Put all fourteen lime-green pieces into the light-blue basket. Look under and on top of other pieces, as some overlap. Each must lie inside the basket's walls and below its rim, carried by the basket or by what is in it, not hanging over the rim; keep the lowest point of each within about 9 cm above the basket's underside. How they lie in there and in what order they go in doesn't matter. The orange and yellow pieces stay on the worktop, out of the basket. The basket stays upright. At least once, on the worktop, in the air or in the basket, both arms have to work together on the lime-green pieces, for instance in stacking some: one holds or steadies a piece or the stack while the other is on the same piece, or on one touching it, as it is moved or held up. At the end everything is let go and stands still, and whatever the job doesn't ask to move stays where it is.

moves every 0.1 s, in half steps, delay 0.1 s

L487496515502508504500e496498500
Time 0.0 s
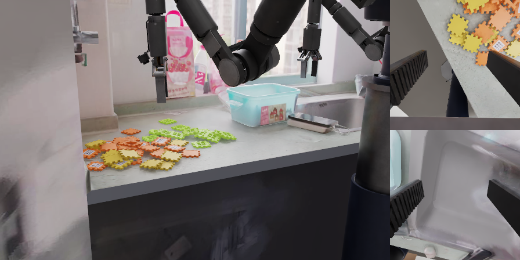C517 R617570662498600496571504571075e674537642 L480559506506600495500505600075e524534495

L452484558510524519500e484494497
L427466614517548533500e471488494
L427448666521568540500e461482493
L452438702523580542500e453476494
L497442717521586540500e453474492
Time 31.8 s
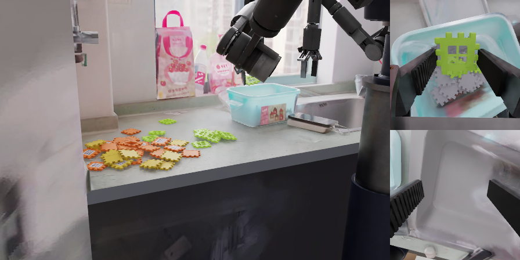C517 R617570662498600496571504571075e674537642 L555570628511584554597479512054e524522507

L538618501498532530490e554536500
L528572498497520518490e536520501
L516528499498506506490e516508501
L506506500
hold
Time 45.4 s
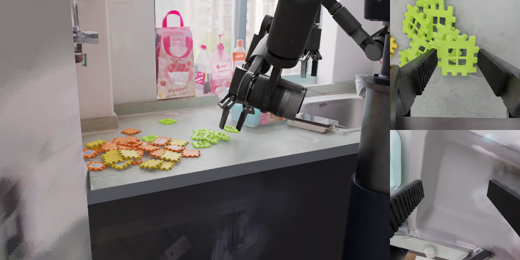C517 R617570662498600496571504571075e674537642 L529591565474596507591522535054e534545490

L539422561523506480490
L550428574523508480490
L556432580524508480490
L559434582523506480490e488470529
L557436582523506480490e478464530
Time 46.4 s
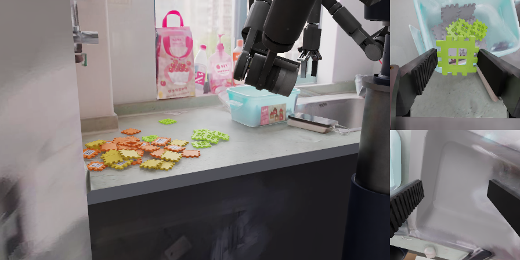C517 R617570662498600496571504571075e674537642 L556557603514587547594474521053e532534502

L539450561521506482490
L525472534513504489490e482490499
L507492508e476490496
L492502499
hold
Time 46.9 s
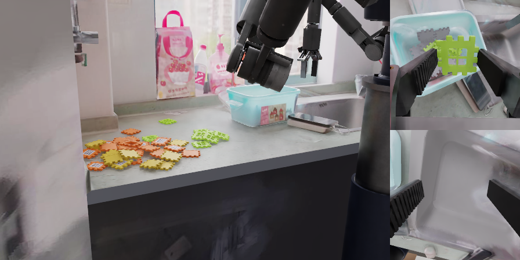C517 R617570662498600496571504571075e674537642 L563549613523580556592463514053e528530503

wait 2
L507510508e502498502
L520536528500508502490e506498506
L536568549501516508490e511496511
L545596561503518510490e515494513
L547616562505520514490e519496515
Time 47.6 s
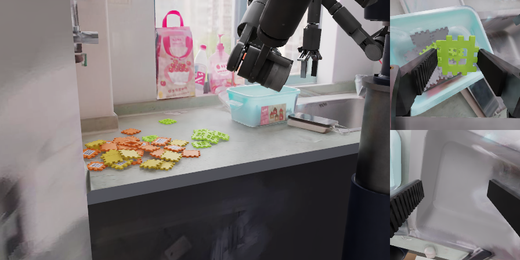C517 R617570662498600496571504571075e674537642 L566559621524580555594467507053e529530504

L536626555503520516490e519496515
L526618544503518514490e519494515
L512594531503514512490e515496511
L505560516503508510490e509498507
L502524506e504500502
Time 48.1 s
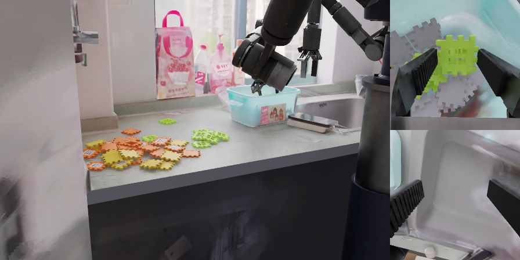C517 R617570662498600496571504571075e674537642 L573585633523580555597478490053e533528507

L502506500
hold
hold
hold
L500498498500500500514
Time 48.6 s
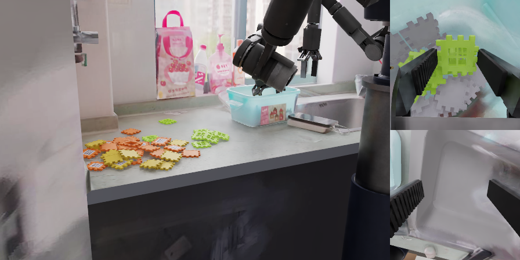C517 R617570662498600496571504571075e674537642 L574587633523580555597479489053e533528507

L500496498500500500510
L491476483500500500508
L483454465e490520479
L466440447496484500500e492530471
L455434433492468499500
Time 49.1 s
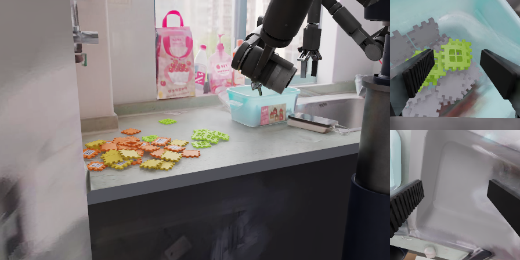C517 R617570662498600496571504571075e674537642 L572580628522580555597479491061e532530505

L448434430494464500500
L442438430494464502500
L442442428492464501500
L442440428492464501500
L442438428492464503500
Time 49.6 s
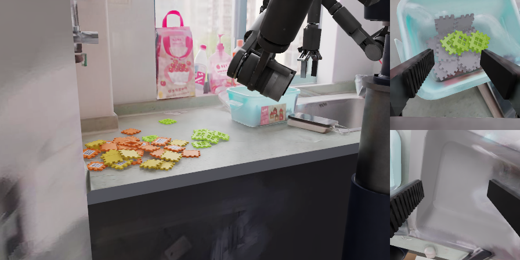C517 R617570662498600496571504571075e674537642 L557564609503585552594481527061e529533501

L442438430494464502500
L449442438494464500506
L454450445492464501506
L478468474496482500505
L498488496
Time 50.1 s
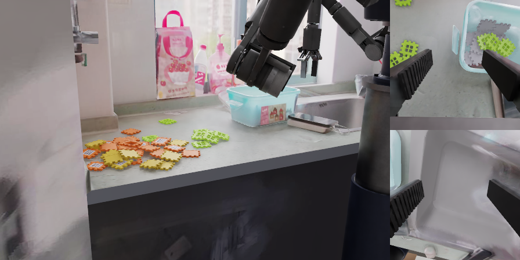C517 R617570662498600496571504571075e674537642 L542552592485589543581486557065e529531502

hold
hold
hold
L488520495498490500500e504510494
L458572475492464497500e514532477
L433634443484438495500e527558458
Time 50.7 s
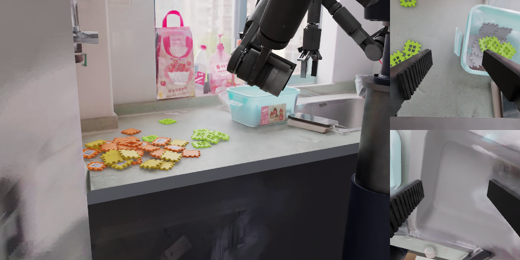C517 R617570662498600496571504571075e674537642 L540554591482589542576486563066e530533502

L423676412480424498500e537572441
L429682389478426504500e541574435
L449654390481438508500e539562441
L474600422487462507500e527538460
L493544464494486502500e511516481
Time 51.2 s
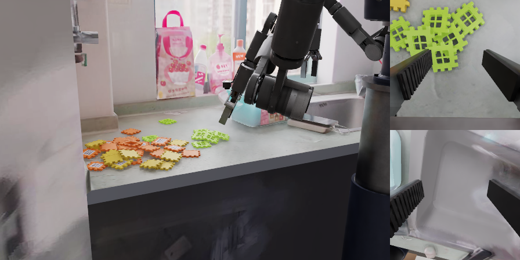C517 R617570662498600496571504571075e674537642 L524591570463592512526498596066e538547490

L499510490
hold
hold
hold
L500510494500498500500
L499522488500494500500
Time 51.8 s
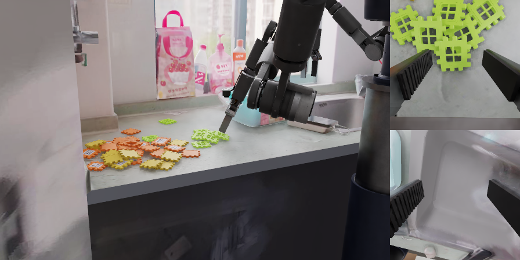C517 R617570662498600496571504571075e674537642 L523595567462592509522500598066e540549488

L499528490498492502500
L498530494498492502500
L498522498
L500514498
L500504500500500500490
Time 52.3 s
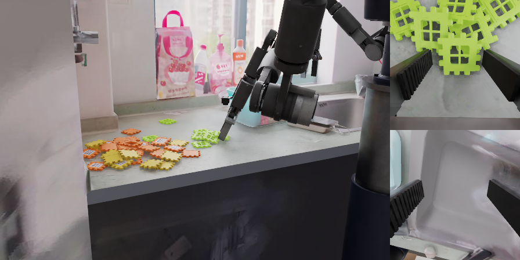C517 R617570662498600496571504571075e674537642 L522601565461592506517501599066e541550486

L500498500500500500490
L500496500500500500474
L500496500500500500482
L502486500500500500485
L504474500500500500485
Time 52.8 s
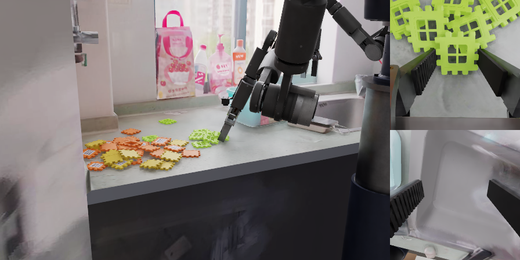C517 R617570662498600496571504571075e674537642 L522601565461592506517501599054e540550486

L506450504508512493485
L507432508513524489490
L520424530517526489490
L534426547517526489490
L547432560515528487490
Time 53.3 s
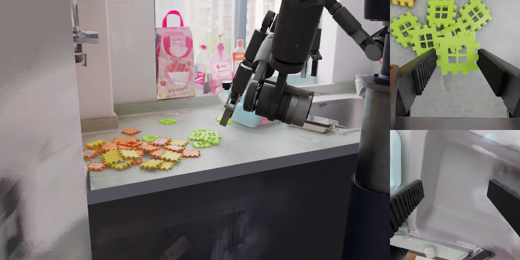C517 R617570662498600496571504571075e674537642 L525586568469593519532491594054e537549486

L551438566515528487490
L552440570517526489490
L554444570517526489490
L554444568515528487490
L552442568515528487490e470462528
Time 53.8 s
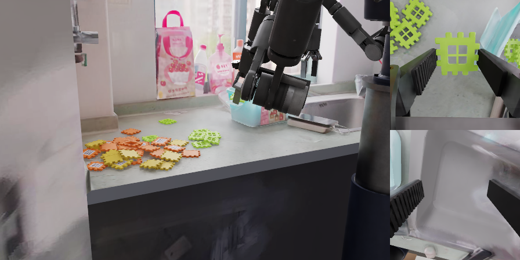C517 R617570662498600496571504571075e674537642 L539572586488592538553474581054e536544492

L552440570515526487490e460458529
L545440567515526491490
L549442566515526491490
L549446566515526489490e466456525
L547448562515526487490e453454518
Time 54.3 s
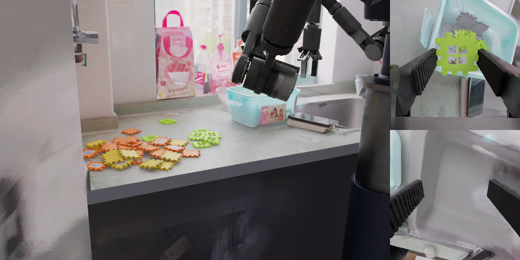C517 R617570662498600496571504571075e674537642 L555557604511585551567456560054e531535499

L532452554515526489490
L514474529508514493490
L501492508e486490501
Le488494497
hold
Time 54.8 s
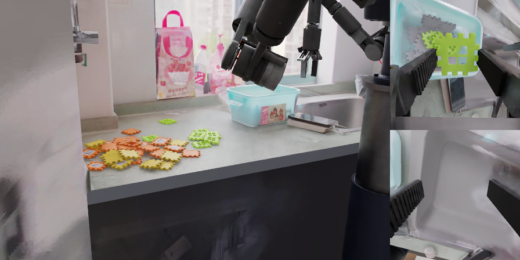C517 R617570662498600496571504571075e674537642 L562549613524580555571447546054e525529503

hold
hold
L504510506502502502490e500502500
L518536527502508504490e508504503
L534572545502514506490e521504508
L545600559503516510490e529506512
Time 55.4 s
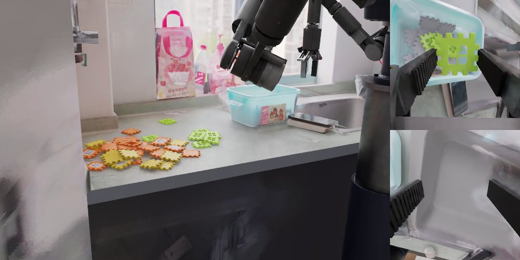C517 R617570662498600496571504571075e674537642 L563554617525580555574448543054e525529503

L549618558503518514490e535506515
L546622553505520516490e535506515
L539614541505518514490e533504511
L528594528503514512490e527502510
L517560515501508508490e517500507
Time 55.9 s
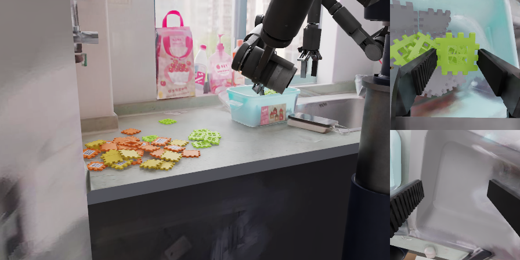C517 R617570662498600496571504571075e674537642 L573583631524580555585456527054e533530506

L508524505e506500504
L502504500
hold
hold
hold
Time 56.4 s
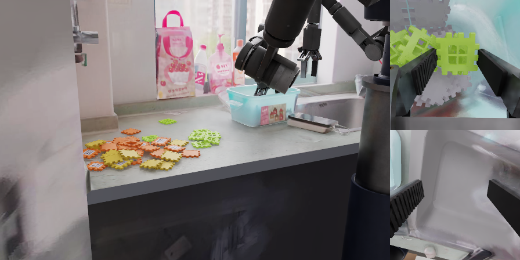C517 R617570662498600496571504571075e674537642 L575588632523580555587458525054e535530507

hold
L500498500500500500514
L500496498500500500510
L491474483500500500508
L481454467e488518479
L456442455494500504500e477504486
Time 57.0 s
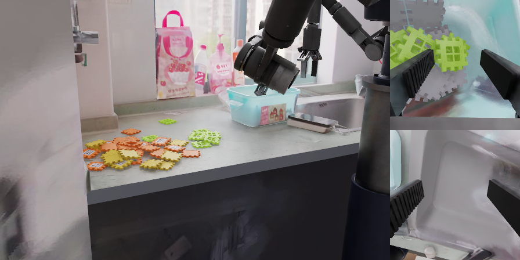C517 R617570662498600496571504571075e674537642 L575583630524580555587458524062e533530506

L442434448486498505500
L424430452485498507500
L418432454485500509500
L414434455485498509500
L414434455485498509500
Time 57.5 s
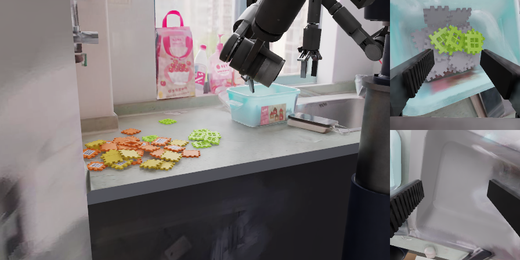C517 R617570662498600496571504571075e674537642 L559569615519588543589467530062e524523506

L414434453485498509500
L414434455485498509500
L423442460485498509506
L433446463485498509506e460430507
L462468481492498505505e472454502
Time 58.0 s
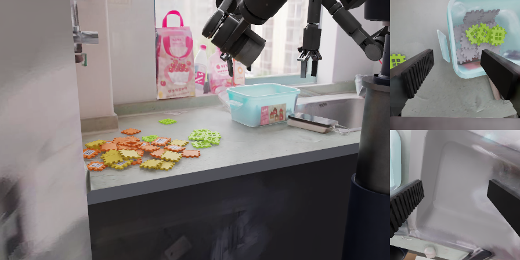C517 R617570662498600496571504571075e674537642 L539554603511595529591478535064e514510508

L480486498
hold
hold
hold
L484526497496500502500e502506500
L440592483485496507500e505526492
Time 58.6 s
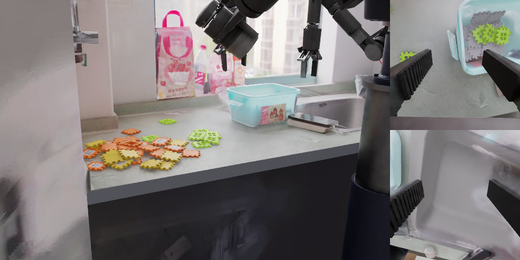C517 R617570662498600496571504571075e674537642 L534551601509596527591481536066e511506507

L396666454473494512500e509546481
L379706419465496515500e510560475
L392694400465498513500e510556475
L432632421475498508500e509538481
L473556462488498503500e506516494
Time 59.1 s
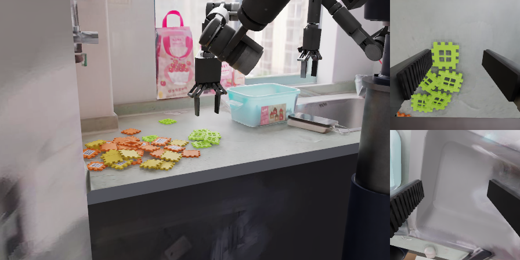C517 R617570662498600496571504571075e674537642 L509592586498600503591500540066e512516503

L497514490
hold
hold
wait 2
L502512502500500498500
L502522506500502496500
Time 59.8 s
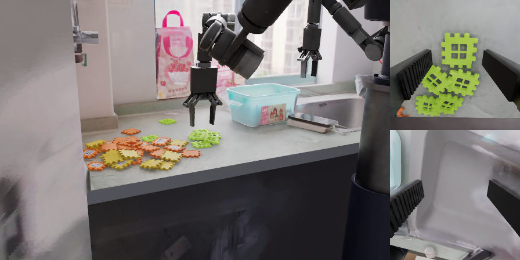C517 R617570662498600496571504571075e674537642 L507597582497600500591503541066e513518502

L502526502500502496500
L502526498498502496500
L500520500
L500514500
L502504500500500500490
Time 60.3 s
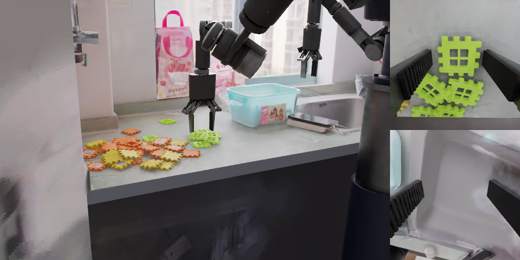C517 R617570662498600496571504571075e674537642 L507602583499600499592501539066e514518503

L500498500500500500490
L500496500500500500474
L500496500500500500482
L500484500500500500485
L500472498500500500485
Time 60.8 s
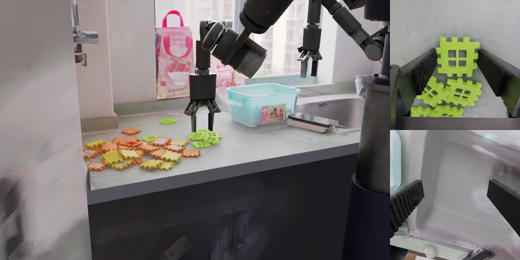C517 R617570662498600496571504571075e674537642 L507602583500600499592501539054e514518503

L502446504512504499485
L505426510522510500490
L524422524524512502490
L549424540524512502490
L560428549526514502490
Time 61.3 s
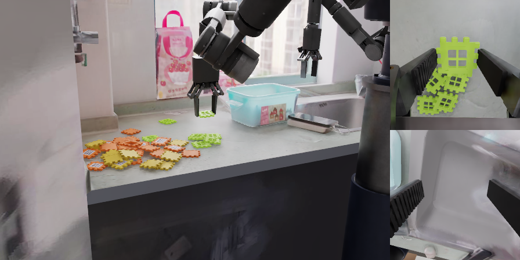C517 R617570662498600496571504571075e674537642 L511585587500599513595496532053e509520498

L569432557526514500490
L571436559524514500490
L573434558524514502490
L575434558524514502490
L575434558524514500490
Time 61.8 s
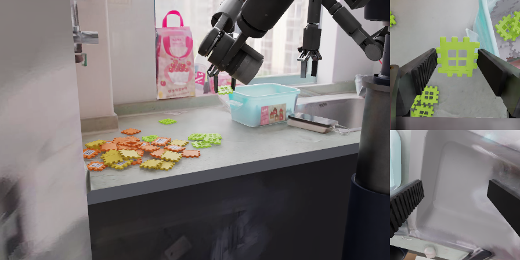C517 R617570662498600496571504571075e674537642 L528568602501593536598491519053e512521499

L566440553526514500490
L558446548526514500490
L532474524514506501490
L510494505
hold
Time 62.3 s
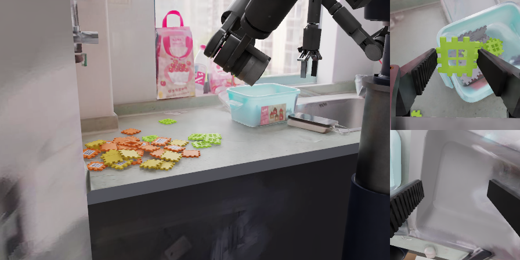C517 R617570662498600496571504571075e674537642 L541556613505585552599489508053e516522502

hold
hold
L509514507e506502504
L530552530498500498490e527512512
L556594552e554520520
L577622558e570526525
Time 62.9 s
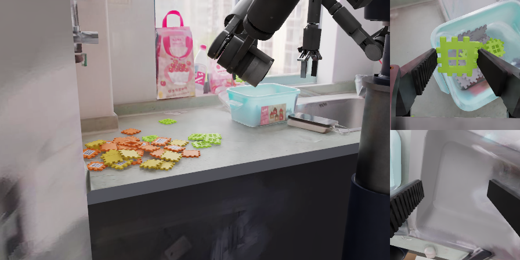C517 R617570662498600496571504571075e674537642 L545563618505585552599489508053e519523503

L584626552e574526522
L575608538e566520519
L552568522e545512512
L525528508e518506505
L508506501
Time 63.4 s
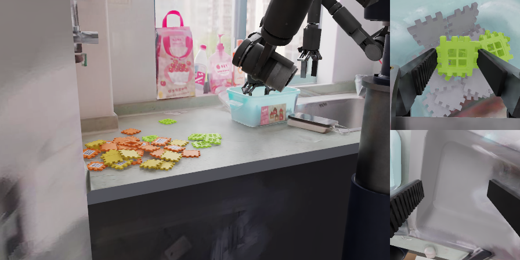C517 R617570662498600496571504571075e674537642 L561587628505586551599489508053e533528508

hold
hold
hold
L500498498502500502514
L500496498502500502510
L499470490500500500508
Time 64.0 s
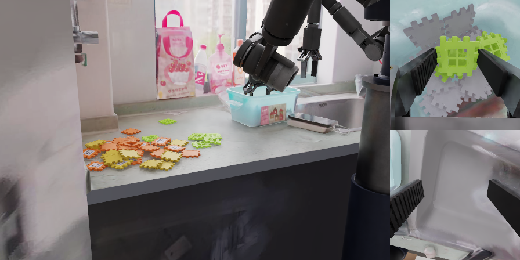C517 R617570662498600496571504571075e674537642 L562587628505585552599489508057e534528508

L497442484e506504500
L476418482502484504500e510502503
L460406479502468504500
L437412487502466506500
L415424495503466508500
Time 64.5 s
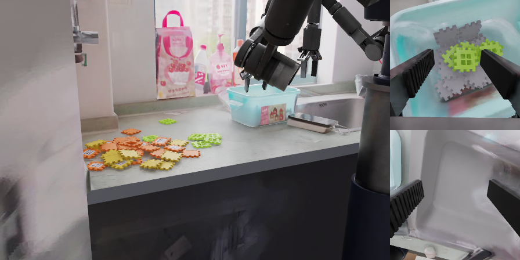C517 R617570662498600496571504571075e674537642 L555571623495586551597492523061e534527508

L415438495503464508506
L423446496503464508506
L458468499500482506505
L488486501
L496496500
